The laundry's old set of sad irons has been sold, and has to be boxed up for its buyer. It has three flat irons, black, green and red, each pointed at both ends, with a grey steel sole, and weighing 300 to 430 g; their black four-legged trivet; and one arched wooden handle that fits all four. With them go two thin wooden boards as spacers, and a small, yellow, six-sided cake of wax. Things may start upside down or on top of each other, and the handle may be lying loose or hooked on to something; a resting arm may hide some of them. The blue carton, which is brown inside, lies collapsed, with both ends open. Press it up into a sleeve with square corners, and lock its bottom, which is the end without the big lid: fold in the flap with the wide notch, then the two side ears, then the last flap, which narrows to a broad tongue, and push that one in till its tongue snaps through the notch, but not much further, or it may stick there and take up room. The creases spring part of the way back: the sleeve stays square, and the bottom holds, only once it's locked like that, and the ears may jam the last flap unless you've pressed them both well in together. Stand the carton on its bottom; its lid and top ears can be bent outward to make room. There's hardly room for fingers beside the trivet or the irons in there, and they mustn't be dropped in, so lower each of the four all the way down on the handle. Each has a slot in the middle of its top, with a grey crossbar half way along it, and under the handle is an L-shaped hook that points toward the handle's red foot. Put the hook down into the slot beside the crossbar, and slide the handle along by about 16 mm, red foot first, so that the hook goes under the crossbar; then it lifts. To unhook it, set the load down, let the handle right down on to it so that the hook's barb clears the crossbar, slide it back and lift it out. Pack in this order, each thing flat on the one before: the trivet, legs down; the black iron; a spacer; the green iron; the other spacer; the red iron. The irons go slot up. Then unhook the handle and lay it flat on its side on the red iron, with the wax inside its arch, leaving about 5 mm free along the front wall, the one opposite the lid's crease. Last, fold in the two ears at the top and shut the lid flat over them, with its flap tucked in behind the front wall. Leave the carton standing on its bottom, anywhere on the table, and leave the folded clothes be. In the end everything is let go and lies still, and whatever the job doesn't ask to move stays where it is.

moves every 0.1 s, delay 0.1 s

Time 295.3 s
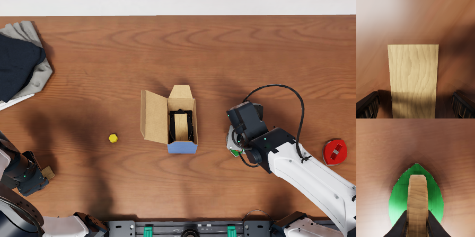C570 R548687305507591540599498486016 L394699273486598490441500581064

L500498500
L500497500
L500496500
L500495501
L499494502
L499494502
L499494502501500501467
L499494502501500501467
L499495502501500501485
L498495503501500501495
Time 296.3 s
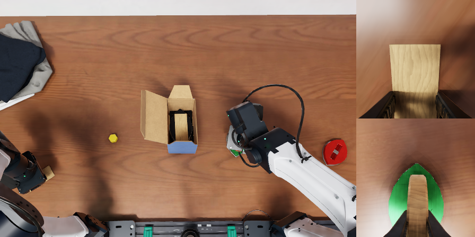C570 R548687305507591540599498486016 L394699273486599489441501581037

L498495503501500501495
L497495504501500501495
L496495504502500502505
L496496504
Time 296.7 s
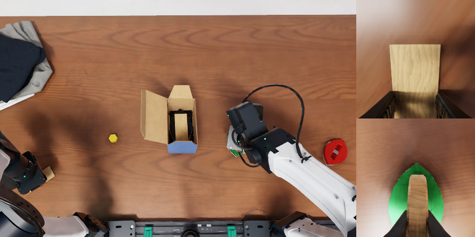C570 R548687305507591540599498486016 L394698273487599489441501581037

L498498503
L498499502
hold
hold
hold
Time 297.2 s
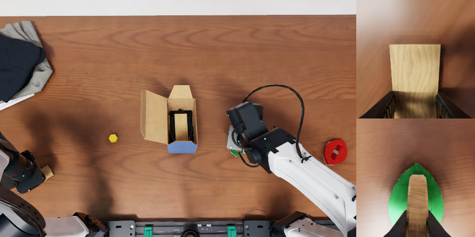C570 R548687305507591540599498486016 L393697273486598490441500581037

hold
R494477509505499503490 L504482502500504500500
R488455518510499505490 L508463504500509500500
R480442522510497505490 L510461509502514502500
R474435528511496504490 L510470513504519503500
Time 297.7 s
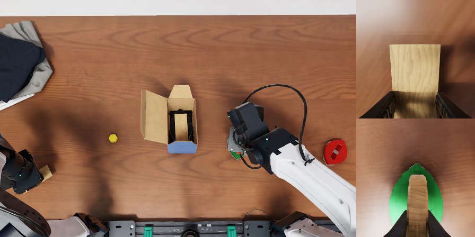C570 R547684303506593537599498487016 L395690273486599490443500582037

R473437528510495504490 L514483509501519501500
R472443526509495503490 L517488507500520500500
R471447524508494502490 L519487508500521500500
R471454524507494501490 L517489506500520500500
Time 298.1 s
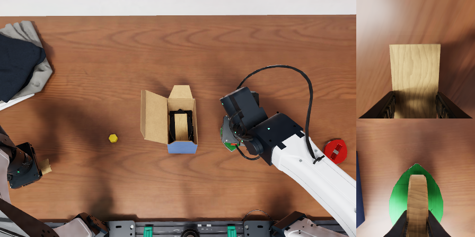C570 R539669307502592539600501494016 L399683277482598497459495591037

R471456524507494501490 L518490506500521500500
R470456524506494501490 L519490507500522501500
R473459523507495501490 L519492505499520500500
R476462521507496501490 L520491505499522501500
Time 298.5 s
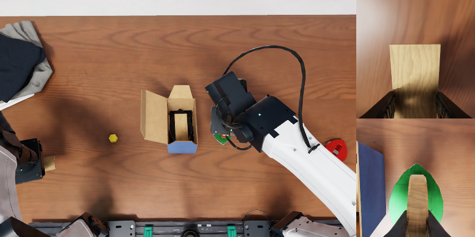C570 R531660310499592538600500501016 L403678280479598503478492597037

R480465517505496500490 L522491506499524501500
R489474513504497499490 L524488509500527501500
R495480511504498499490 L525488509499528501500
R498484510505499499490 L525487510499529502500
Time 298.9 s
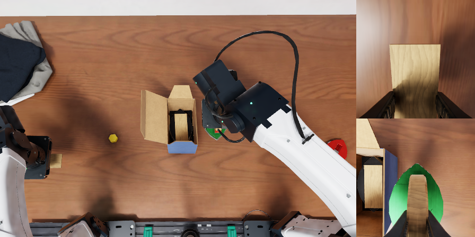C570 R526654311499593536600500505016 L410673283479597509502491600037

R497485512505499500490 L523485511501529503500
R496484514507499501490 L523484511501529503500
R496484514507499501490 L523484511501529503500
R496483514507499501490 L523484512501529503500
